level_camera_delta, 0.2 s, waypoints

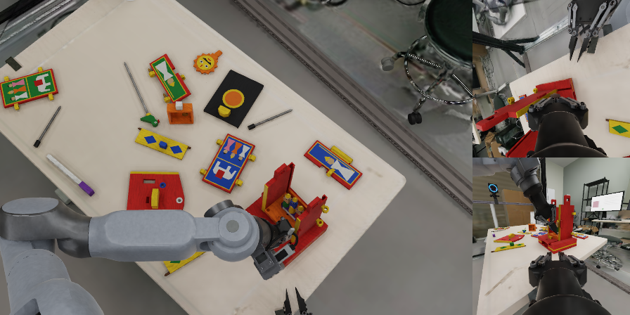R 121 1291 272, -14 21 97, 99 1 14, 20. L 117 1263 388, 41 88 24, -76 48 -43, 0. Camera 1335, 0 91 42, 100 0 0

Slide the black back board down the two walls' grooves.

R500500500500500500499 L453489527511515508500
